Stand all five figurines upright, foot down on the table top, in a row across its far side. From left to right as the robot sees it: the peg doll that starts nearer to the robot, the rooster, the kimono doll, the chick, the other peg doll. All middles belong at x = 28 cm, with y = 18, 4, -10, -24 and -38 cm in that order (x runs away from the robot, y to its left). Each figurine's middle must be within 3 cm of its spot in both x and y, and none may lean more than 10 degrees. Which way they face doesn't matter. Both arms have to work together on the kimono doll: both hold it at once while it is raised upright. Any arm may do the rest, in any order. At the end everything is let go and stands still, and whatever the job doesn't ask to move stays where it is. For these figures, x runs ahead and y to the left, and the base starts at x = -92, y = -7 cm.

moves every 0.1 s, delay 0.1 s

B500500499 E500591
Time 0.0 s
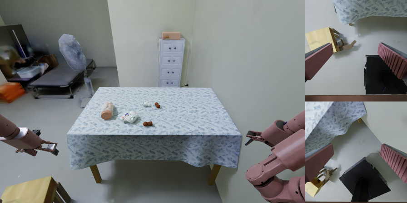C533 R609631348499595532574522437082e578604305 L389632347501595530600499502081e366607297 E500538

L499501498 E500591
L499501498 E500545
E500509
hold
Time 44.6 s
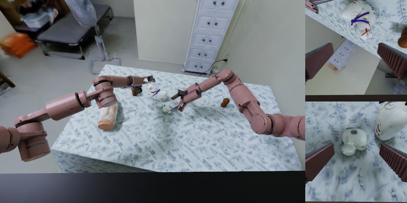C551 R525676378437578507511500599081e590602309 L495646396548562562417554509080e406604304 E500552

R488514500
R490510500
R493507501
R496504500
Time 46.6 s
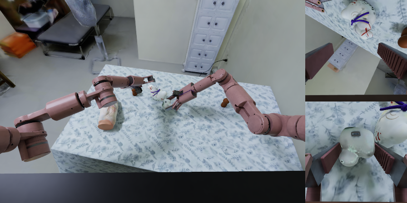C551 R523671380441579514506487599060e589604305 L495646396548562562417554509080e406604304 E500552

R525480505524489485490
R530482508527487482490
R532488507525487480490
R532491507524488479490
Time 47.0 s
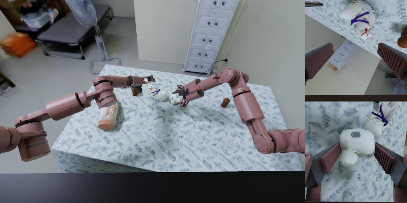C551 R534663383457583536481452586060e596613296 L495646396548562562417554509080e406604304 E500552

R532494507522488477490
R533497507521488475490
R533499507519488473490e517507487
R532501506517488472490e515506488
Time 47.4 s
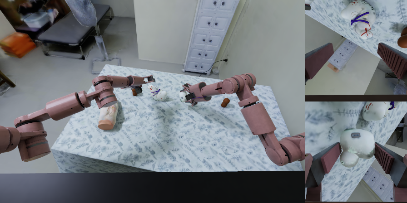C551 R549662387479579558446441560060e605617290 L495646396548562562417554509080e406604304 E500552

R530503507516489471490
R531505507514490470490
R530507506512491469490
R529510506511492468490
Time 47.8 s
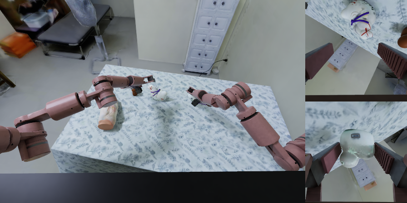C551 R563663391503566575415462536060e609619286 L495646396548562562417554509080e406604304 E500552

R525513505508493468490
R524514505507494467490
R517516503505496472490
R511518502503498476490
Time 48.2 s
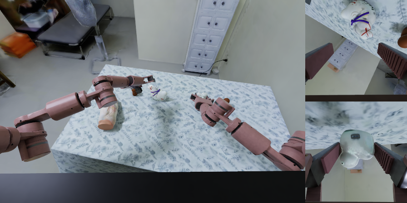C551 R575670393525550583404504526060e606619285 L495646396548562562417554509080e406604304 E500552

R505517501501499484490
R500516500500499491490
R500514500501499496490
R499512500
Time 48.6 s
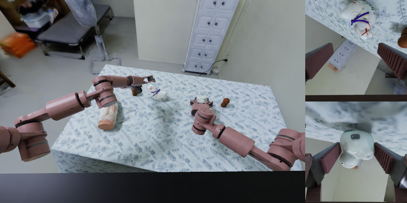C551 R577678394531543585405520525060e599618285 L495646396548562562417554509080e406604305 E500552

R500508500
R500505500
R500502499
hold
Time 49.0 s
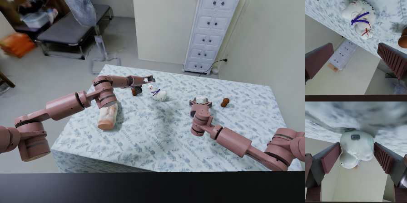C551 R576678395531542585405520524060e597618286 L496646396548562562417554510080e406604304 E500552

R500502499
hold
hold
hold
